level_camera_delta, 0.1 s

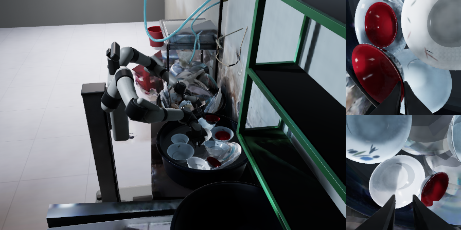R 131 1092 1300, 6 100 7, 94 -8 33, 21. L 199 1120 1610, 48 86 -17, -87 49 -4, 4. Camera 1352, 0 56 83, 100 0 0

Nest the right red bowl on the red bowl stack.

R516502481500498500501 L518495483503512497496
